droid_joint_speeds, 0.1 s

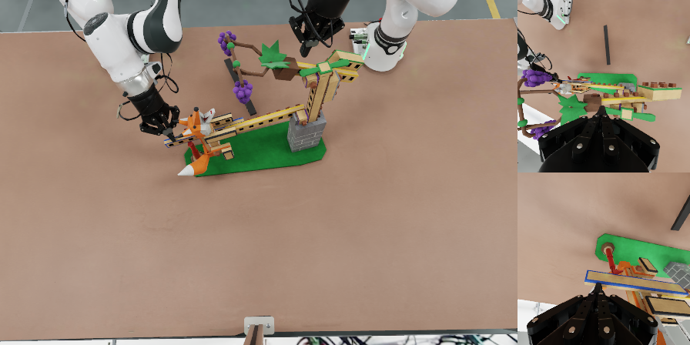R joints -45 -58 77 -146 86 127 131, 440 -241 210, 37 27 -89, -47 88 7, 0. L joints -51 -16 5 -110 -5 108 121, 360 136 475, 7 -24 -97, -24 94 -25, 1. Camera 867 30 1046, -34 -1 -94, 2 100 -2

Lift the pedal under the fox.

[-0.24, 0.09, 0.27, -0.03, 0.39, -0.08, -0.27, 0.99, 0.00, 0.00, 0.00, 0.00, 0.00, 0.00, 0.00, 1.00]
